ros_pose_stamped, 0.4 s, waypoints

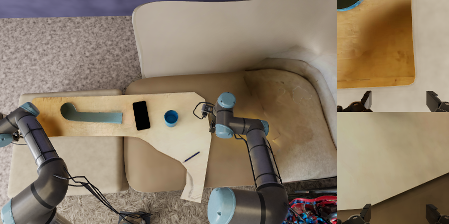R 596 -112 47, -9 2 -100, 98 -20 -9, 87. L 436 910 69, 1 -1 -100, -99 -14 -1, 88. Camera 243 96 1340, 29 3 -96, 11 -99 0
right_pose: {position: {x: 0.5956, y: -0.1124, z: 0.0475}, orientation: {x: -0.773, y: -0.633, z: 0.028, w: 0.034}}
right_gripper: {position: 0.0874}
left_pose: {position: {x: 0.4364, y: 0.9101, z: 0.0694}, orientation: {x: 0.756, y: -0.654, z: 0.008, w: 0.002}}
left_gripper: {position: 0.0876}

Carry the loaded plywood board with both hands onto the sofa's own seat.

right_pose: {position: {x: 0.5956, y: -0.1124, z: 0.0477}, orientation: {x: -0.773, y: -0.633, z: 0.028, w: 0.034}}
left_pose: {position: {x: 0.4192, y: 0.9299, z: 0.0476}, orientation: {x: 0.773, y: -0.634, z: 0.013, w: 0.009}}
